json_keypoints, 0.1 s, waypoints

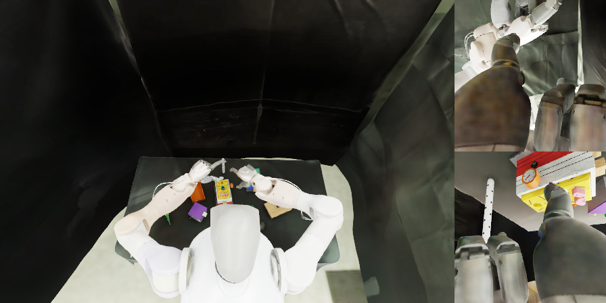R 510 -38 141, 28 30 -91, -86 -34 -38, 83, tips -60 -50 200, -57 -150 200, -22 -78 97, -3 -80 91, 16 -85 80. L 499 45 269, 35 -85 -38, 56 -14 82, 81, tips -56 52 198, -55 148 198, -25 78 97, -3 80 93, 15 86 83. Camera -113 10 1352, 56 0 -83, 0 -100 -1
{"right": {"points": [476.7, -74.6, 250.3, 554.8, -20.9, 160.4, 465.7, -55.8, 121.5], "thumb": [-60.0, -49.7, 200.5], "index": [-57.3, -149.6, 199.7], "middle": [-21.8, -78.3, 97.4], "ring": [-2.6, -79.8, 90.8], "little": [15.7, -85.5, 80.3]}, "left": {"points": [456.6, 147.9, 314.8, 527.0, 38.5, 309.8, 470.4, 52.4, 227.4], "thumb": [-56.3, 52.2, 198.0], "index": [-55.0, 147.6, 198.1], "middle": [-24.7, 78.4, 97.3], "ring": [-2.9, 80.1, 93.4], "little": [15.0, 85.5, 82.9]}}

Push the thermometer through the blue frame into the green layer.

{"right": {"points": [474.0, -76.6, 252.4, 552.8, -23.9, 162.0, 460.4, -56.5, 123.6], "thumb": [-59.7, -50.2, 200.6], "index": [-57.0, -148.9, 199.9]}, "left": {"points": [456.9, 147.7, 315.2, 527.8, 38.0, 310.6, 469.4, 52.6, 226.4], "thumb": [-56.1, 52.6, 198.1], "index": [-54.7, 146.9, 198.2]}}
